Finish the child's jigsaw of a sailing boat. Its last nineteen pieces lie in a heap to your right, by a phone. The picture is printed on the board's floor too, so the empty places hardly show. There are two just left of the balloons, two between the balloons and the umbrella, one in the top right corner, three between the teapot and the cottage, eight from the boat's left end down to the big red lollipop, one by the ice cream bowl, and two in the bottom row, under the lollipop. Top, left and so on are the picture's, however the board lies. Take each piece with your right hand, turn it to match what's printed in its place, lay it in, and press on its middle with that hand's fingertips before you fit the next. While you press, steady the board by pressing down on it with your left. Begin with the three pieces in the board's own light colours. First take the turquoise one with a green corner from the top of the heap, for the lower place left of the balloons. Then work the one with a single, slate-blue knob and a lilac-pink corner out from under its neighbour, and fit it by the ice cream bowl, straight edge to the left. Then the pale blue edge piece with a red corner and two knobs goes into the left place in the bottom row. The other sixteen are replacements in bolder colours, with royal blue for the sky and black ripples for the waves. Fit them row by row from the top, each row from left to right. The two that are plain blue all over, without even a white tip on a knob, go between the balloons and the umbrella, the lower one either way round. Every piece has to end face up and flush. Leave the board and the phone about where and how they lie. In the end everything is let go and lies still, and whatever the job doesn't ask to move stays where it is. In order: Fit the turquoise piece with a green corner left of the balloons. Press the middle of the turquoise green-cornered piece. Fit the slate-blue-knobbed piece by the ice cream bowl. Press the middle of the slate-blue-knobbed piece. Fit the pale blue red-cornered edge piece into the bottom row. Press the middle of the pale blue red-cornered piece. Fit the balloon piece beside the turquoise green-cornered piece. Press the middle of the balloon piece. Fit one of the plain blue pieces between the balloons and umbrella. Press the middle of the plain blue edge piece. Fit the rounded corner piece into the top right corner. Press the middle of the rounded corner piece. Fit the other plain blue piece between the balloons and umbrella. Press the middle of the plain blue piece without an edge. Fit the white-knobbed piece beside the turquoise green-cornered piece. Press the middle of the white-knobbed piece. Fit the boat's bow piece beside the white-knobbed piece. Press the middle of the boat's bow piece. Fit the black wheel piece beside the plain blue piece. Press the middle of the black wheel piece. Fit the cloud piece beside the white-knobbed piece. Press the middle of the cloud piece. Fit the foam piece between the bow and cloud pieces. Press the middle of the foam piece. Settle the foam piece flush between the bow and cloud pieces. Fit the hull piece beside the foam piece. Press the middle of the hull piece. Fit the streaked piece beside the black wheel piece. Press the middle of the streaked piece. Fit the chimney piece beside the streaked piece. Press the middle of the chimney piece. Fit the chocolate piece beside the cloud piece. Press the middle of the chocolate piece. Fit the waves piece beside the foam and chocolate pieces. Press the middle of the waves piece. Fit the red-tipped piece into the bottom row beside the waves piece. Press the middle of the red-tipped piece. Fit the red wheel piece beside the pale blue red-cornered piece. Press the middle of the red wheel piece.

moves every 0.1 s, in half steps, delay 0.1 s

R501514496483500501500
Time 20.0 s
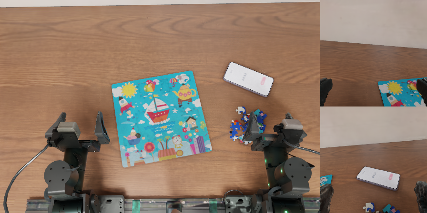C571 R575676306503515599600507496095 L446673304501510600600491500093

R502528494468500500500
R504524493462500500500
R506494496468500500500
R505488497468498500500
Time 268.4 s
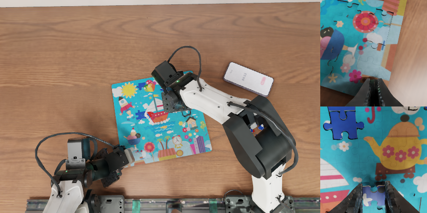C571 R514718327502598520599495516025 L472719277559575528544499410000

R499510496 L489522477489498509500
R499512496500498500500 L489522477489498509500
R502510494 L489522477489498509500
R504510495 L489522477489498509500
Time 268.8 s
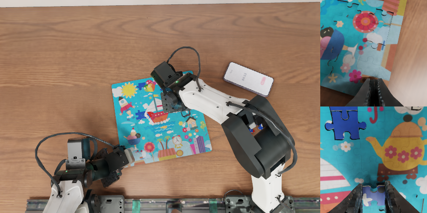C571 R513718328502598521599495516025 L472719277559575528544499410000

R504508495 L489522477489498509500
R504510495 L489522477489498509500
R504508495 L489522477489498509500
R506510494 L489522477489498509500
R507508492 L489522477489498509500
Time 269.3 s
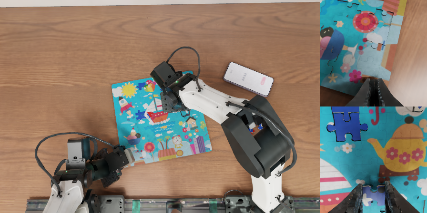C571 R513718328501598521599496516025 L472719277559575528544499410000

R508510490 L489522477489498509500
R506506494 L490522478489498509500
R503502497 L489522477489498509500
L489522477489498509500
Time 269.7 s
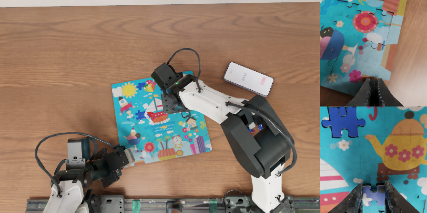C571 R513719327502598520599495516025 L472719277559575528544499410000

L489522477489498509500
L489522477489498509500
R500500500500500500514 L489522477489498509500
R500498500500500500509 L489522477489498509500
R500494500 L489522477489498509500
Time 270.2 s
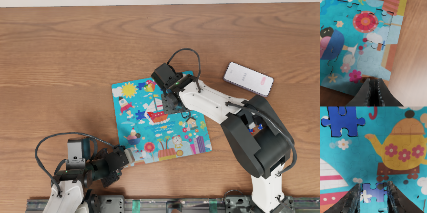C571 R513719327502598520599495516033 L472719277559575528544499410000

R498490499501500503500 L489522477489498509500
R497490497 L489522477489498509500
R496490492 L489522477489498509500
R492486493 L489522477489498509500
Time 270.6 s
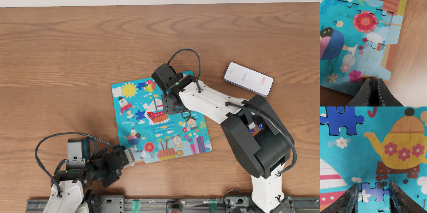C571 R514720326502598520599495516034 L472719277559575528544499410000

R489484494 L489522477489498509500
R490482499 L489522477489498509500
R494482500 L489522477489498509500
R495482503503502505500 L489522477489498509500
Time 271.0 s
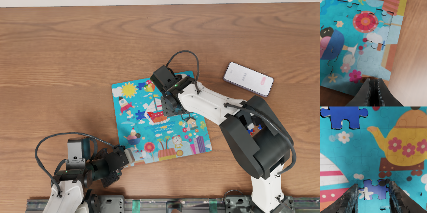C571 R513720325502598519598494518034 L472719277559575528544499410000

R495482503503502505500 L489522477489498509500
R494480504503502505500 L489522477489498509500
R495482503503502505500 L489522477489498509500
R494482504503502505500 L489522477489498509500
R495484503 L489522477489498509500
R497492501 L489522477489498509500
R498496499 L489522477489498509500
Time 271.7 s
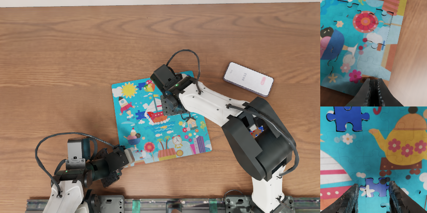C571 R513718325501598520598496517034 L472719277559575528544499410000

L489522477489498509500
L489522477489498509500
L489522477489498509500
R500500500500500500466 L489522477489498509500
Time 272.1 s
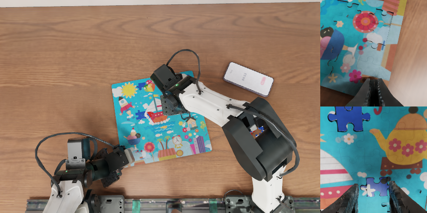C571 R512718325500598520599496517034 L472719277559575528544499410000

R500502500500500500466 L489522477489498509500
R500504500498500499490 L489522477489498509500
R500508500 L489522477489498509500
R503510499 L489522477489498509500
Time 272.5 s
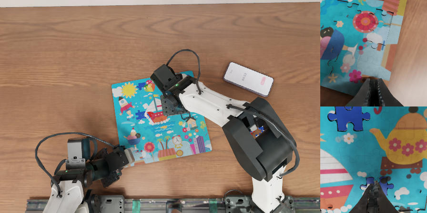C571 R513718325501598520599496517000 L472719277559575528544499410000

R503514499499500497500 L489522477489498509500
R505518497497500497500 L489522477489498509500
R506524496496500494500 L489522477489498509500
R508528494494500494500 L490522478489498509500
R509534492494500494500 L489522477489498509500
R509536492494500494500 L489522477489498509500
R509540491492500493500 L488522479489498509500
R512542489492500491500 L489522477489498509500
R511542491492500491500 L489522477489498509500
R511542491492500491500 L489522477489498509500
R509540491492500493500 L489522477489498509500
R509538491492500493500 L489522477489498509500
R509536492494500494500 L489522477489498509500
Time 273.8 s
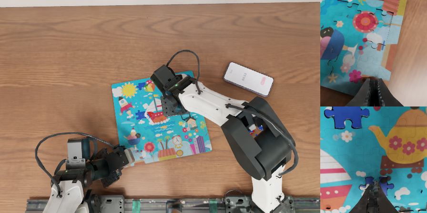C571 R513719325501598519599496517000 L472719277559575528544499410000

R509536492494500494500 L489522477489498509500
R508530494494500494500 L489522477489498509500
R508526494496500494500 L489522477489498509500
R506524494496500494500 L489522477489498509500
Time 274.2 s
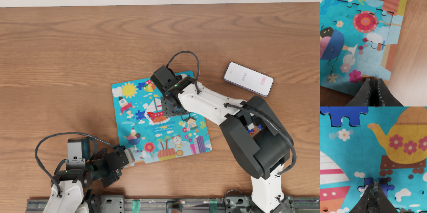C571 R513720324502598518598495517000 L472719277559575528544499410000

R508524494496500494500 L489522477489498509500
R506524494496500494500 L489522477489498509500
R508524494496500494500 L489522477489498509500
R506524494496500494500 L489522477489498509500
R508524494496500494500 L489522477489498509500
R506524494496500494500 L489522477489498509500
R506524494496500494500 L490522478489498509500
R506524494496500494500 L489522477489498509500
R503508499499500497500 L489522477489498509500
R499490504501500503500 L488522479489498509500
R494476506505500504500 L489522477489498509500
R491460509508500507500 L489522477489498509500
R490450511511500510500 L489522477489498509500
R487442515513500511500 L490522478489498509500
R511434504511484510533 L489522477489498509500
R536434493508468507533 L488522479489498509500
R559440482505460504520 L489522477489498509500
